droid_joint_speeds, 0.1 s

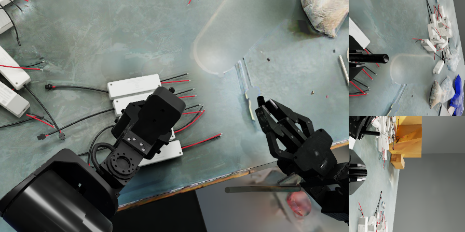R joints 45 -59 29 -115 -15 -41 -26, 258 -189 159, 89 45 -3, 45 -90 0, 12. L joints 5 36 -46 -127 25 39 7, 325 -34 78, 55 -65 -53, -76 -65 0, 12. Camera 188 170 719, 16 -32 -93, -26 -92 28

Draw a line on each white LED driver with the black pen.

[0.00, 0.00, 0.00, 0.00, 0.00, 0.00, 0.00, 1.00, 0.08, 0.17, 0.10, -0.04, 0.06, -0.11, -0.06, 1.00]
